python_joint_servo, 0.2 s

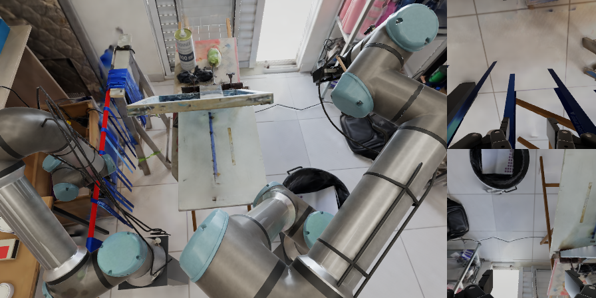R joints 44 -127 110 -94 -71 -42, 370 -347 431, 47 0 -88, 1 100 0, 88. L joints 116 -47 125 -157 -108 123, 355 507 -164, -3 -36 -93, 99 -10 0, 50. Camera -133 -7 989, 49 -2 -87, -9 -100 -3
right.servo_j([0.773, -2.212, 1.929, -1.648, -1.234, -0.727])
right.gripper.move(0.088)
left.servo_j([2.020, -0.812, 2.184, -2.747, -1.882, 2.151])
left.gripper.move(0.050)

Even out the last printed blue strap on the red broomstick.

left.servo_j([2.029, -0.974, 2.210, -2.628, -1.876, 2.101])
left.gripper.move(0.049)
